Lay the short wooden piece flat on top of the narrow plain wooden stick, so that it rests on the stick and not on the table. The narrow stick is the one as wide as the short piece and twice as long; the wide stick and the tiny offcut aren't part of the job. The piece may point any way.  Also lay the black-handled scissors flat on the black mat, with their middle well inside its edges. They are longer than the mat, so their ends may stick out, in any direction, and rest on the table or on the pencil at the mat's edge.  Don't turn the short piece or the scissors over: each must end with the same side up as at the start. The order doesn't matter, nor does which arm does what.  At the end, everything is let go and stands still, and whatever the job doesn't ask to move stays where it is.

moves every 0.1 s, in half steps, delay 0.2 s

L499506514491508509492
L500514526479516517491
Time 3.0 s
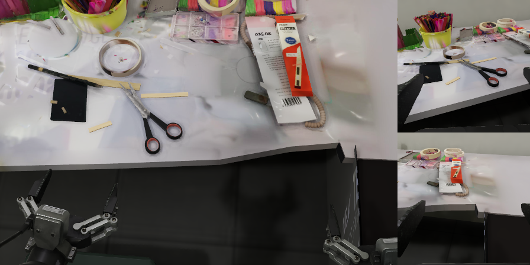C564 R559707324495528596600499505101e564681160 L454707334521527594598499479100e405678178

L495500538479520521485
L497496540481520519489
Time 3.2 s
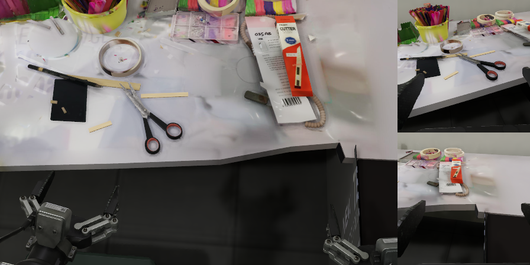C564 R559707324495528596600499505101e564681160 L454710334523534591597501475097e402679181

L497500540479520519485
L497504540479520521490e431490611
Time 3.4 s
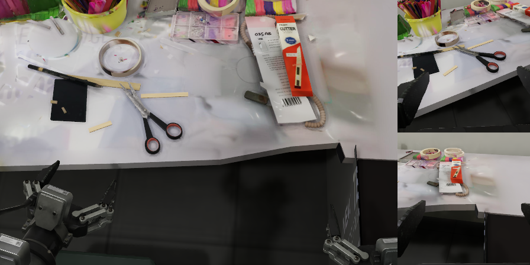C564 R559707324495528596600499505101e564681160 L454711337527544586594506468088e397680189

L493506543479520521485e410462628
L495512540479520521490
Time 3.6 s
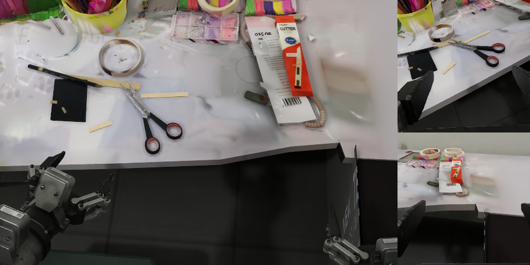C564 R559707324495528596600499505101e564681160 L454712340529550581592508462082e393680195

L493514541479520523485
L490518537478520526489e401342677
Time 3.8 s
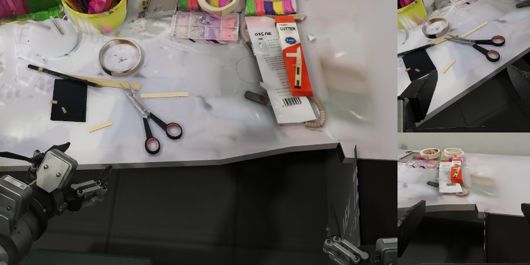C564 R559707324495528596600499505101e564681160 L454713344532561573588511453072e381674212

L489518539478520526485e439346666
L485520541478520526490
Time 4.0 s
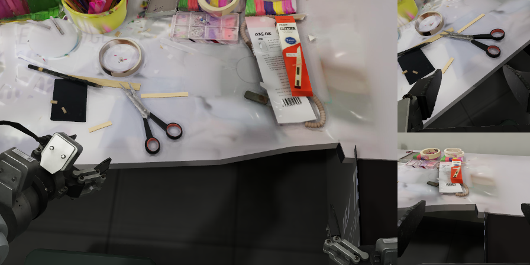C564 R559707324495528596600499505101e564681160 L454715347532569565583512446063e371662227

L485522541474522526485e498356650
L481522545472522530489e518342657
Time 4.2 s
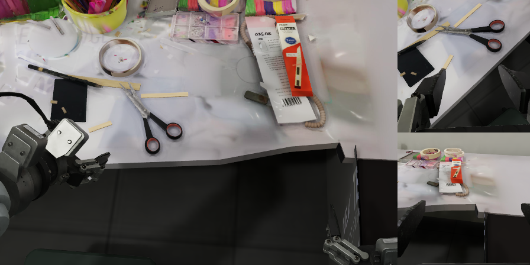C564 R559707324495528596600499505101e564681160 L454716349532574560580514441057e366651239

L471524550470524532485e541324666
L464526557466526536490e565316670
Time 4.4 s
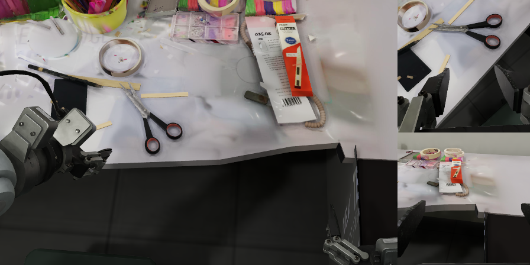C564 R559707324495528596600499505101e564681160 L456719352531580551574513434046e366641252

L450526565467526540485e589314669
L437522574469526544489e613326659
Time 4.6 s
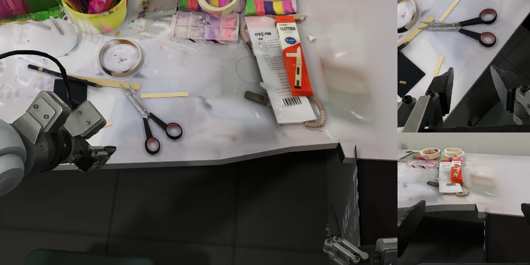C564 R559707324495528596600499505101e564681160 L458721353531584545570512430040e367635260

L431520579471524544493e627356640
L439516578476520538500e628404612
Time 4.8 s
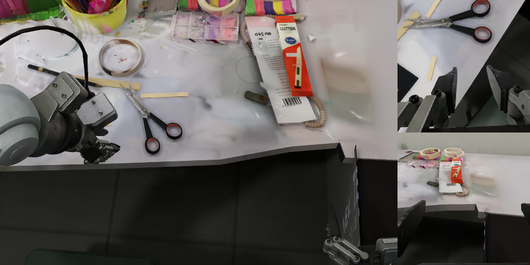C564 R559707324495528596600499505101e564681160 L460724354529590533563508423032e372624273

L462522559482514527500
L478528537485512519500
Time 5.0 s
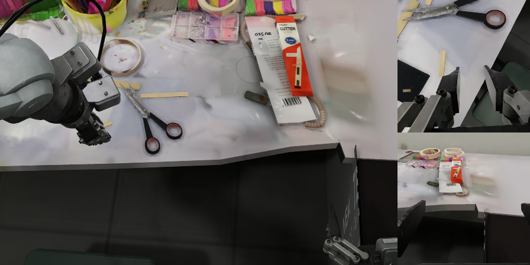C564 R559707324495528596600499505101e564681160 L454727361517597517552506415026e387608290

L488526529487510515500e587486548
L489518519493506511500e570480533
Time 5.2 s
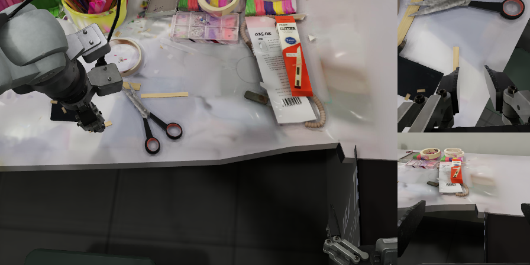C564 R559707324495528596600499505101e564681160 L452730366510599510547504412026e398604297

L487514517497504508500
L489514513496502506500
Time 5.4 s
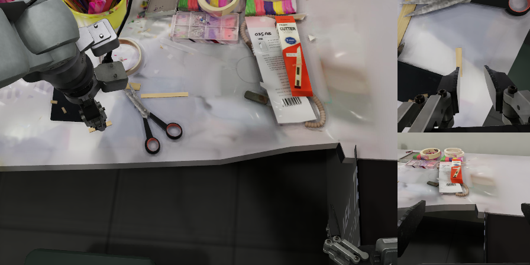C564 R559707324495528596600499505101e564681160 L452732368507600506543502410026e405603302

L495516510494504504500e547494519
L496516506494504504500e553490519
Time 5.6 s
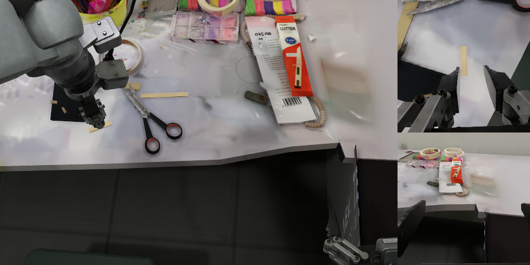C564 R559707324495528596600499505101e564681160 L451733369504600504542502409026e410602304

L489512511497504508500
L491510511496504506500
